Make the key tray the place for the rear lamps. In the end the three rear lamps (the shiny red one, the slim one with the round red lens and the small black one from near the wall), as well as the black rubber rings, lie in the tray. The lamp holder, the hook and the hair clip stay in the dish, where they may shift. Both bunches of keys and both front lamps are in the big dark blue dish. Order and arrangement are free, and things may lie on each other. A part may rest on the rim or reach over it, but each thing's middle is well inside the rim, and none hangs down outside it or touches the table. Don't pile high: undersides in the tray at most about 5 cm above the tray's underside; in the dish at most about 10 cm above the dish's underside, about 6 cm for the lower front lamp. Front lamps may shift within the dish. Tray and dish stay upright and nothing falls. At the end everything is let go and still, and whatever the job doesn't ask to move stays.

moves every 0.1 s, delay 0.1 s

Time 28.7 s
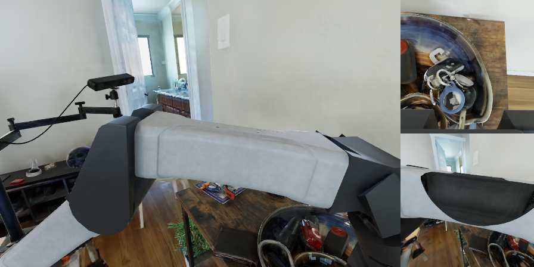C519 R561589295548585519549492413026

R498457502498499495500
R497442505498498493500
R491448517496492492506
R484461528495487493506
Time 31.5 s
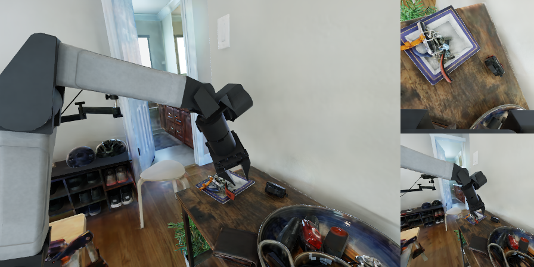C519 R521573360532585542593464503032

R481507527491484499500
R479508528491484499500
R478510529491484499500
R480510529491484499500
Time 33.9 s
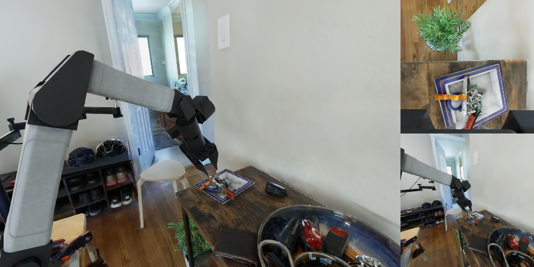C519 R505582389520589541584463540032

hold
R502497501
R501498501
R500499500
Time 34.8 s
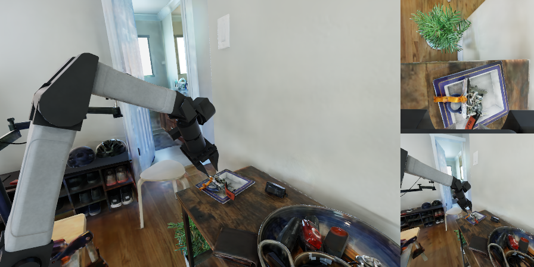C519 R505583390520590540584463540032

R492511530
R495509520
R499511514
R503512509500503500500
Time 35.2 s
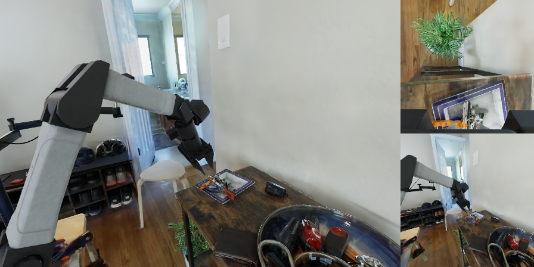C519 R502586399519590540583464542032

R505509507500503499500
R504510507
R504510506
R505509507
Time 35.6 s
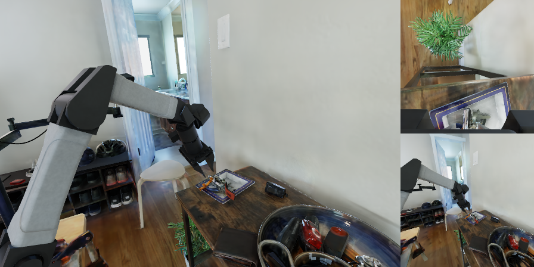C519 R502590401520590538584464541032

R505508506
R504508505
R503507505
R503507505
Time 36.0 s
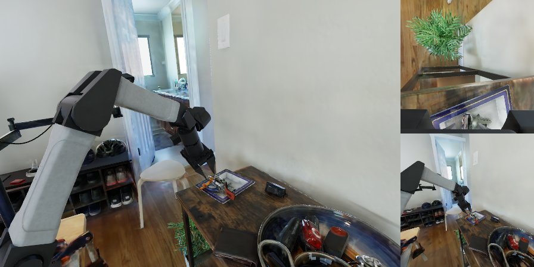C519 R503593402520590538584464540032

R503509505
R503507504
R502504504
R502501503
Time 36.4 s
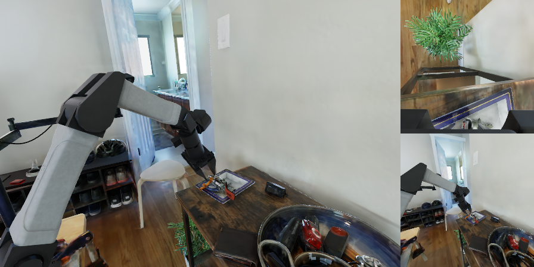C519 R503595403520590538584464540032

R502499503
R502500502
hold
hold
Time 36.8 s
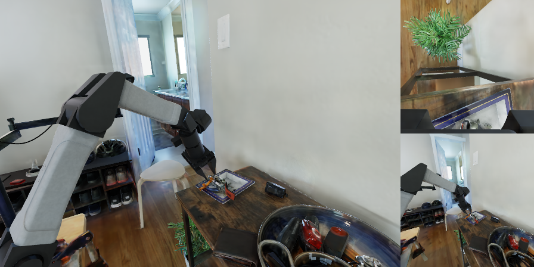C519 R504595403520590539584464540032

hold
hold
hold
R500500500500500500468
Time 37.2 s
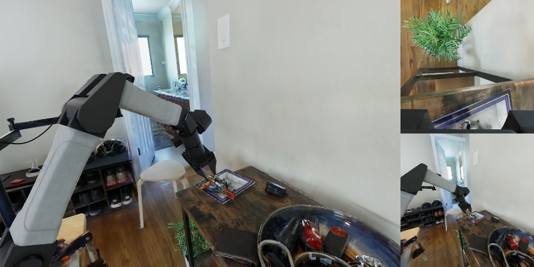C519 R504596403520590539584464540032

R500499500500500500468
R500499500500500500482
R500499500500500500487
R500499500500500500487
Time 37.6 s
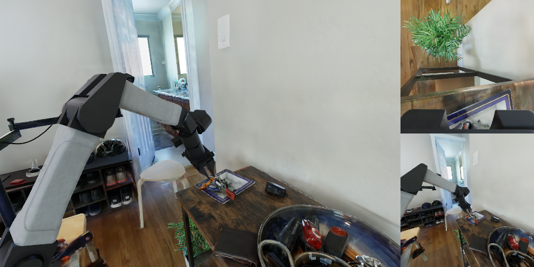C519 R504596404520590539584464540014

R500499500500500500487
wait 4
R500486500
R500472500
R501453498
R502441496
R510439483501503498490
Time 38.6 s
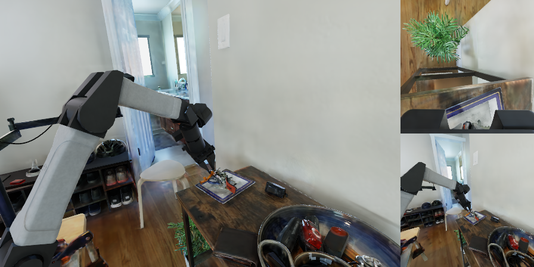C519 R505588405521590539584463540014

R517441470500507497490
R523457459500509496490
R530467452500511495490
R533474452500511494490
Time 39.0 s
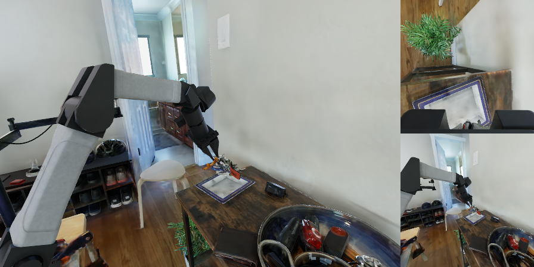C519 R510576401524589539585461535014

R523479464500508494490
R521483467500507494490
R523484466500507493490
R529482465502508492490
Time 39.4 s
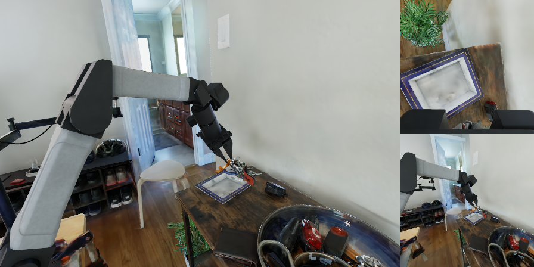C519 R519574390530589535588460526014

R526480471502507491490
R530478468502508490490
R530477467502508489490
R533477464502508489490
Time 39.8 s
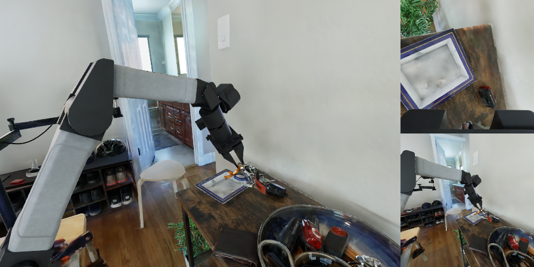C519 R526574382535588533589458519014

R526478471502506490490
R528478469502507490490
R530479468502508490490
R533479465502509489490
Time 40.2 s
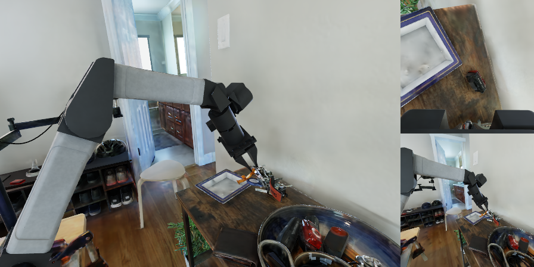C519 R535573373543585530588453510014

R528480471501507490490
R531481469501508490490
R532482469501508490490
R537482467501509489490
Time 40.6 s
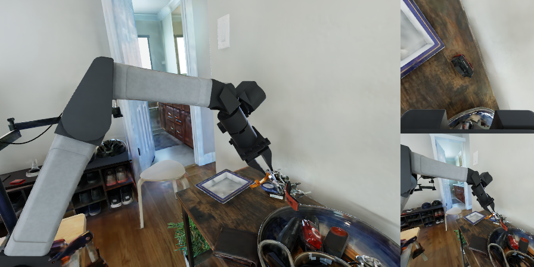C519 R542572365548583527586449503014

R533486473501507490490
R534490470500508491490
R533492469500508492490
R537491466500509492490
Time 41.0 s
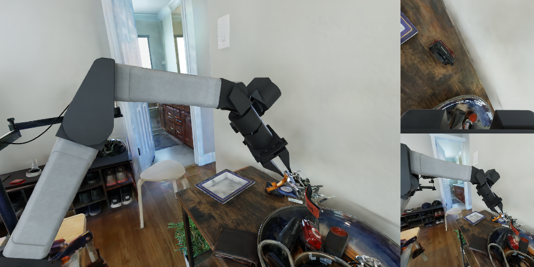C519 R552569356556579524582443494014

R531490472500507492490
R532489469500508492490
R532489468500509492490
R536489465500510491490
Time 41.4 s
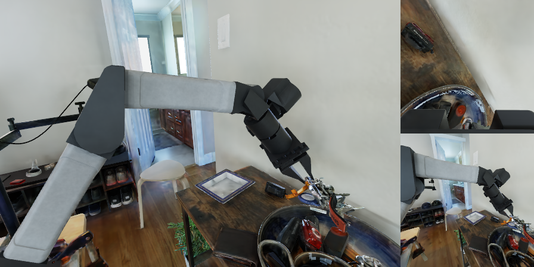C519 R561569348561577520579440487014

R528491470500508493490
R529494467500509493490
R530495466500510493490
R535496464500511493490
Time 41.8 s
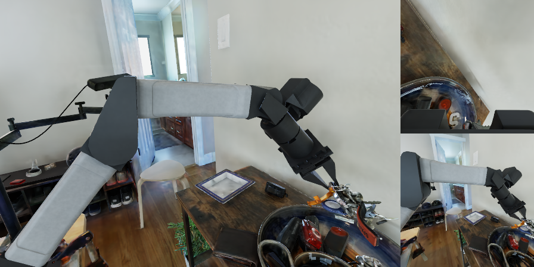C519 R569568340566574515575437481014

R526497470500508494490
R520509472499508497490
R515520474499507499490
R515519480499506499490
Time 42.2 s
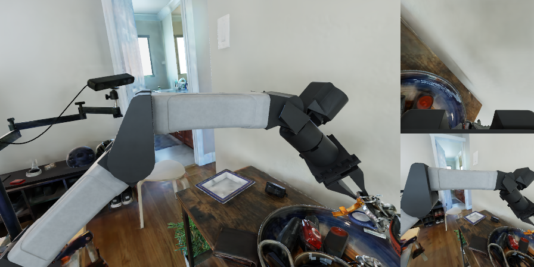C519 R578570332570570510570434474014

R511523486499504500490
R508520489
R507514491499502498490
R507512491499502498490
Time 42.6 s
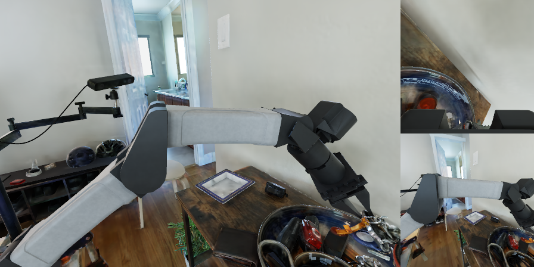C519 R580580330568573507572436473014

R506509491
R504512490
R503512490
R503511490499502499490
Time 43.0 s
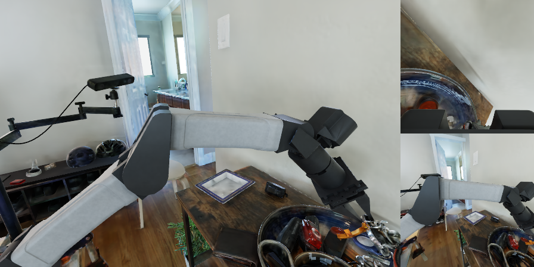C519 R580583330568573507572436473014

R503510490
R504509490499502499490
R503512490
R502513490
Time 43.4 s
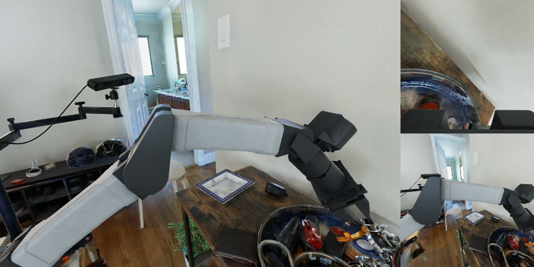C519 R581585330568573507572436473014

R502511490
R501510490
R500510490
R500509490
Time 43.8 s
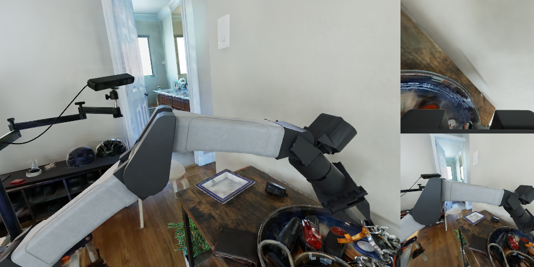C519 R581585330569572508571435472014

R500509490
R500509490
R499509490
R498508492499501502490
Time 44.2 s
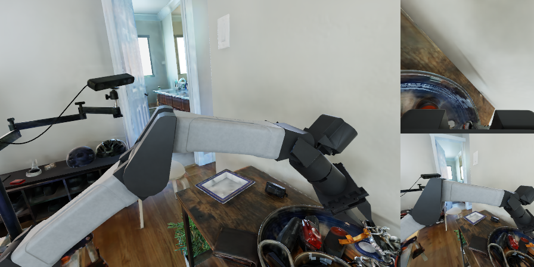C519 R582586329570571507570435472014

R497507493499501503490
R495507495499501504490
R495507496499501504490
R495506498499501504490
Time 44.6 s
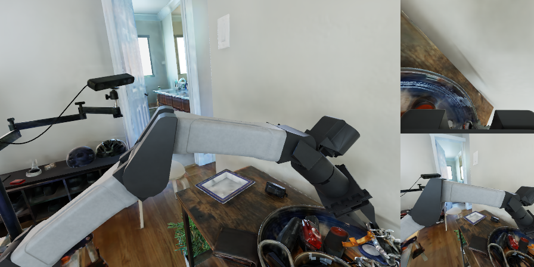C519 R583586328570571507569434472014

R495506498499500504490
R495506498499500503490
R495505498499500503490
R495506498499501503490
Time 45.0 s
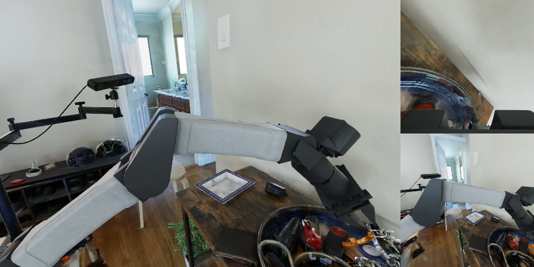C519 R583586328570571507570434472014

R496505498
R496505498
R496505498
R496505499
R496505498
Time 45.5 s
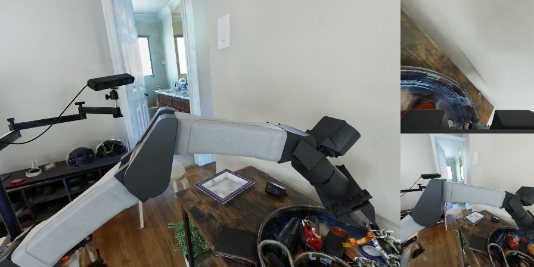C519 R582586328570572506570434473014

R496505498
R497504499
R497504499500501502515
R497504499500500502515
R498504500501500501514
R505497504502499497500
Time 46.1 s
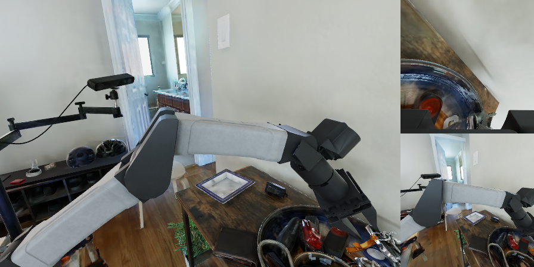C519 R580588326566575504573437473031

R508493505502498495500
R508492505502498495500
R508492505502498495500
R507479505502498494500
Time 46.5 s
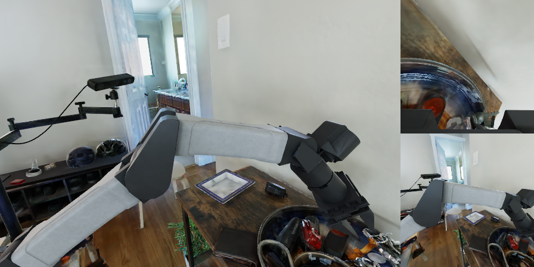C519 R580590326565576503573438472028

R507466504502498493500
R506448504502498492500
R505429504503498490500
R495421502508496493529
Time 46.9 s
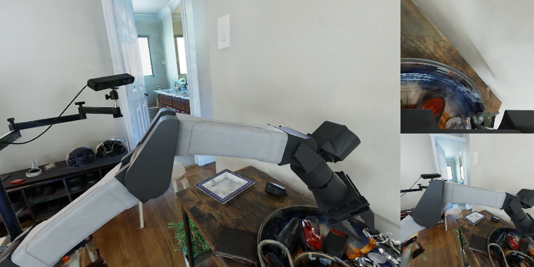C519 R580589326565576504573438472028

R496429503508496493529
R486429502512495496517
R479439503515493500500
R470449506519491504500
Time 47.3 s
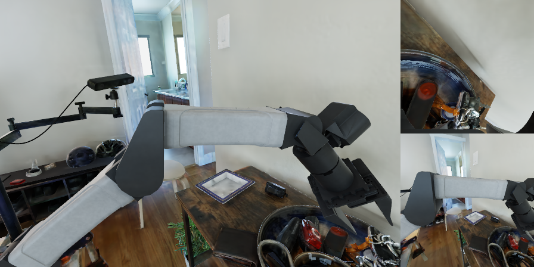C519 R577580323564577506574440469057

R465458507521490507500
R462467507522489509500
R461473509522488511500
R460477510522488512500
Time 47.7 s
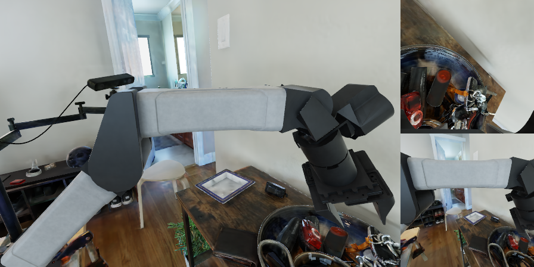C519 R567573319553581523582457462057

R460477512522487512500
R461474514522487510500
R470477517519488507500
R479483520516489505500
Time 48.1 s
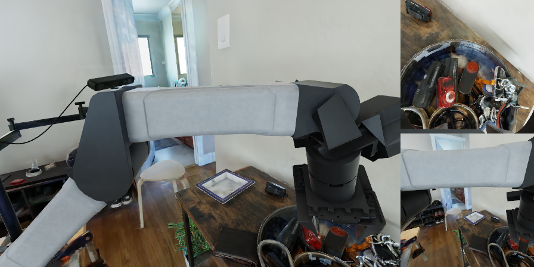C519 R554576316535584542590483460057

R487486522513490502500
R494490520511491500500
R499496519508493499500
R503498518506494497500
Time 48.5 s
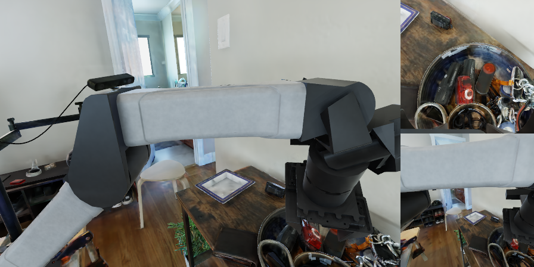C519 R547575318525582552593495463057

R507496517504495496500
R509495515503495495500
R511495515503496494500
R511496515503496494500
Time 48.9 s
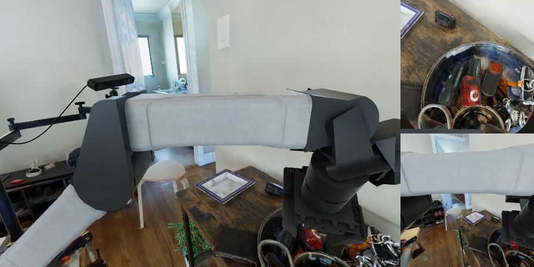C519 R546578319522581554593499463057

R511492515503496493500
R511491515503496493500
R510490515502496493500
R511489515502496493500
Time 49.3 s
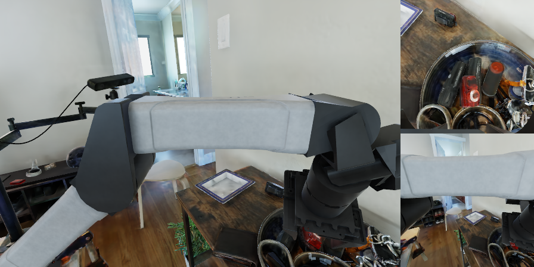C519 R546580319521582554593500463057

R510489515502496493500
R510489515502496493500
R510490513502496494500
R507491509502497495500
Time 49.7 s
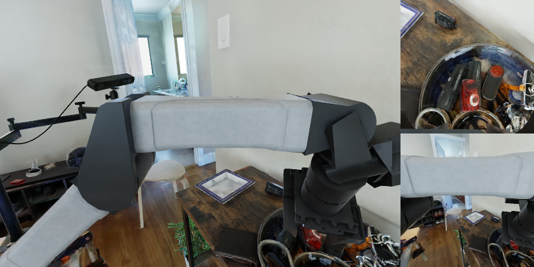C519 R547579321522581555594498465057

R506492503501499496500
R503495499
R501496498
R500497498
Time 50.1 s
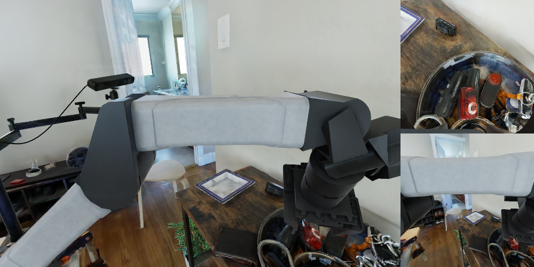C519 R549578323524579556594496466057

R500497498
R499497498
R499497498
R499497499
R499497499
R499497499
R499497499
R499497500
R499498500
R499498500
R499498499
R499498499
hold
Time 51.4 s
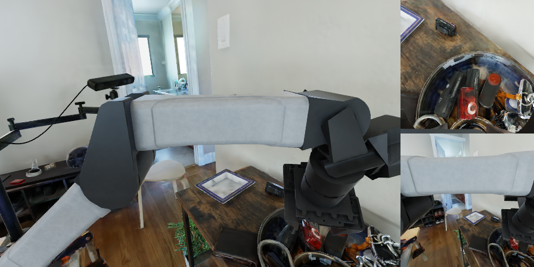C519 R549578323524579556594495466057

hold
hold
hold
R502509506
R505516511500501501500
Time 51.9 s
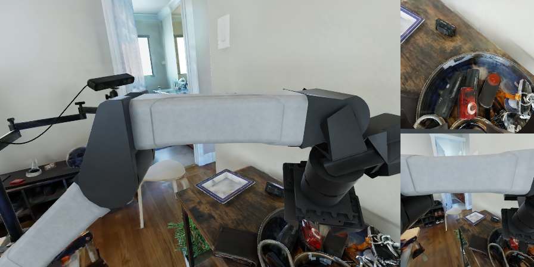C519 R549578323524579556594495466057

R506516510
R509516513
R509517513
R509519512
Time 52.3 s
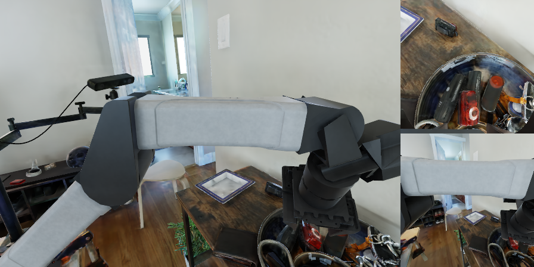C519 R549580326524579557594496466057

R507518509
R507517507
R506519506
R506521506498502502500
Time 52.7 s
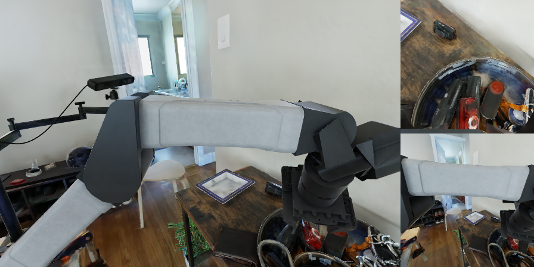C519 R551582328525578557594495466057

R505522507498502502500
R505523508499501503500
R504523507499501503500
R503521504499501503500
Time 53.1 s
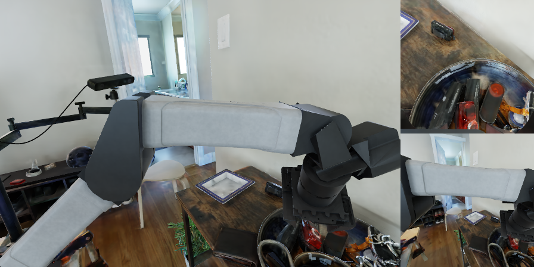C519 R552583330526578556594493466057

R504521503499501503500
R503522502499501503500
R502522502499501504500
R502522502499501504500
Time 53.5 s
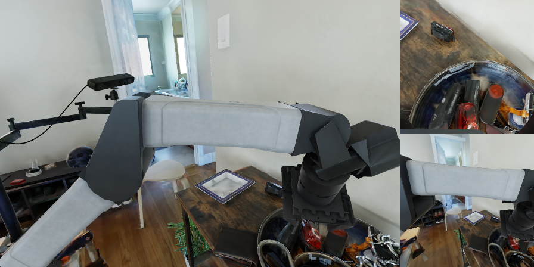C519 R552583330526578556594493466057

R501520502499501504500
R501511502
R503500501
R504492500
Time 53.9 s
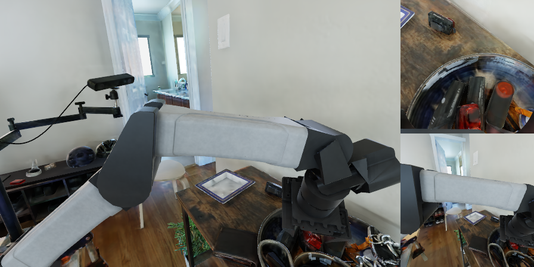C519 R551590331522580555594498465057

R504493500
R501496499
R500498499
R499498499
